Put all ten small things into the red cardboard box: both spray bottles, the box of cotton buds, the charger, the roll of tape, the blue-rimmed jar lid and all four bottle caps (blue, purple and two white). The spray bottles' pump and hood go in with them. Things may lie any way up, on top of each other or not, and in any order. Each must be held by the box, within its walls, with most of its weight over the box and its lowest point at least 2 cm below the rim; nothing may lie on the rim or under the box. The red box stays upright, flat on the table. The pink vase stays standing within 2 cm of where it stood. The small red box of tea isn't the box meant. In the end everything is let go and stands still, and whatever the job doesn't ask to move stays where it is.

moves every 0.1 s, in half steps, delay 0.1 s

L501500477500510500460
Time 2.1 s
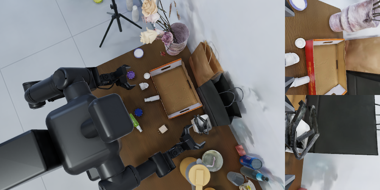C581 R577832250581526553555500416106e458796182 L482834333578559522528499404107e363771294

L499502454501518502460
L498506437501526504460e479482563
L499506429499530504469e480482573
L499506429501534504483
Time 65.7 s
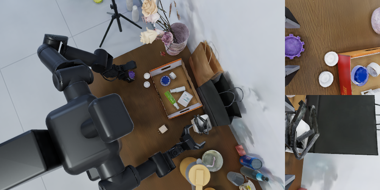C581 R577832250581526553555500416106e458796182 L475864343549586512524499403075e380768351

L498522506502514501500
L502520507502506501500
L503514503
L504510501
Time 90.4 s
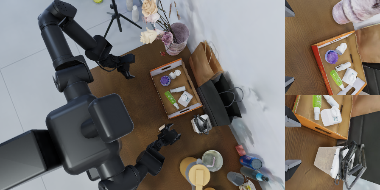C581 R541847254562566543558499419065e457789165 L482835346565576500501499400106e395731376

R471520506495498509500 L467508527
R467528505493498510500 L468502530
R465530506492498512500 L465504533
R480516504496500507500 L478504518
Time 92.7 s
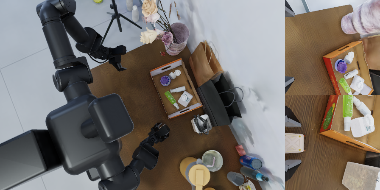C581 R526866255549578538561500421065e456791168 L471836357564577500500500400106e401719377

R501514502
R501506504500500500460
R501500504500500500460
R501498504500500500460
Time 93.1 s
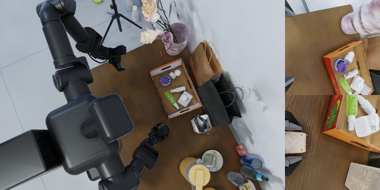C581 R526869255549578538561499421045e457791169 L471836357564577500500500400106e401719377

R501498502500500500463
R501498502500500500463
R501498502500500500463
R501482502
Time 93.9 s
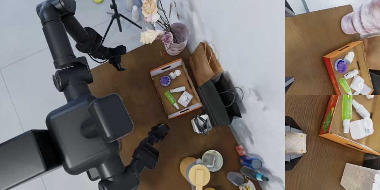C581 R525861256548579538562500421038e456791168 L471836357564577500500500400106e401719377

R507484496
R504500493
R504500493
R503500497
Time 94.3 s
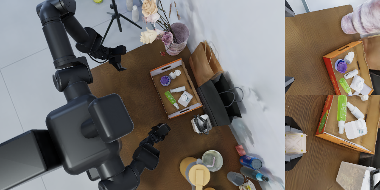C581 R526857256549578538562500421038e456790168 L471836357564577500500500400106e401719377

hold
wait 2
R505476516500488500490
R512454535500478500490
R524442551503474497490
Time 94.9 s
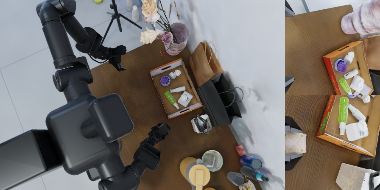C581 R526855257546579540566499425038e459791168 L471836357564577500500500400106e401719377

R522444557502470499490
R519452560502468499490
R524456564503468497490
R523472568501466498490
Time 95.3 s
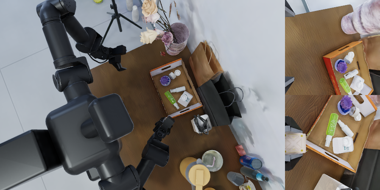C581 R530845267537579549580500440038e473793171 L471836357564577500500500400106e401719377

R527484571501466498490
R527498571499468498490
R525508568499468498490
R523520568501466498490
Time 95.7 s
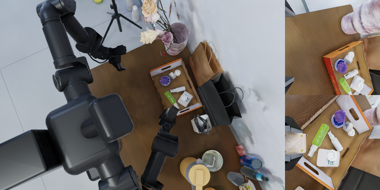C581 R534843281525578557592501460038e491793177 L471836357564577500500500400106e401719377

R525528562499468498490
R521540554498470499490
R518544551498470499490
R514552544499476498490
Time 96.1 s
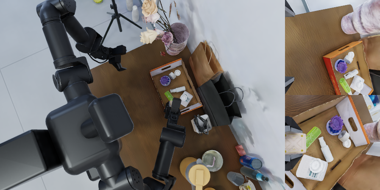C581 R539849293511578561598501481038e506789185 L471836357564577500500500400106e401719377

R511554539499482498490
R503546524498490501490
R501532517
R499516510500500500514
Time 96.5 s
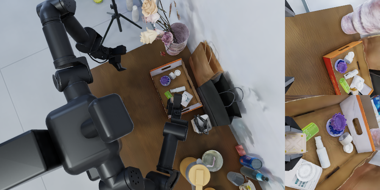C581 R542858300506578562600500491038e511788192 L471836357564577500500500400106e401719377

R494506505500498500513
R495504503500498500510
R494506500
R491480495
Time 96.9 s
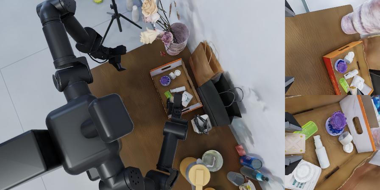C581 R542859301506578562600500491049e511788193 L470836357564577500500500400106e401719377

R488456490
R489430476502500499500
R487420460505500497500
R482432455507500498540
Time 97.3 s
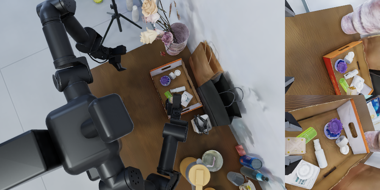C581 R539849297505578563600500492049e511787187 L470836357564577500500500400106e401719377

R481448452506500500540
R481466452504500501540
R487478460502502499527
R488486469502502501515
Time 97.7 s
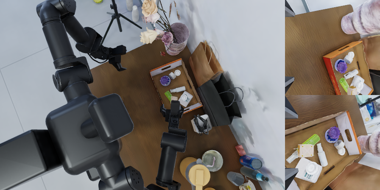C581 R535839289506575566600500492096e509784176 L470836357564577500500500400106e401719377

R489490476502500501506
R496494484
R496498486
R496496486
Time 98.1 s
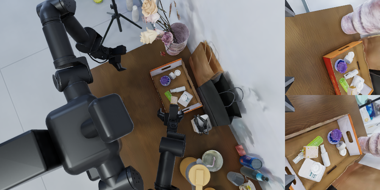C581 R533837284506575566600500492107e507783171 L470836357564577500500500400106e401719377

R494498486
R496498486
R496498486
R496496486
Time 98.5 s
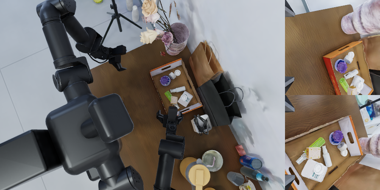C581 R532836282506575566600500492107e507782168 L470836357564577500500500400106e401719377

R499498491
hold
hold
hold
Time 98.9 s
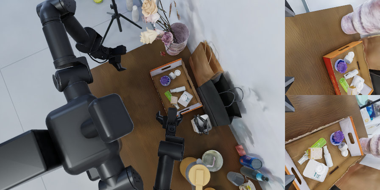C581 R531836281506575566600500492107e506781167 L470836357564577500500500400106e401719377

hold
hold
hold
hold
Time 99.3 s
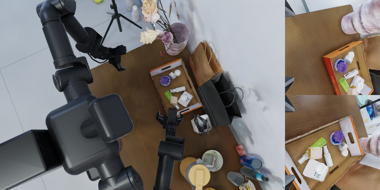C581 R532836280506575566600500492107e506781167 L470836357564577500500500400106e401719377

hold
hold
hold
hold
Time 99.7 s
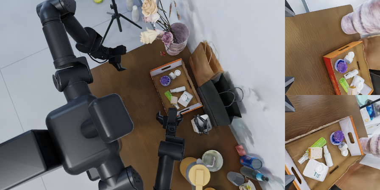C581 R532836280506574566600500492107e506781167 L470836357564577500500500400106e401719377

hold
hold
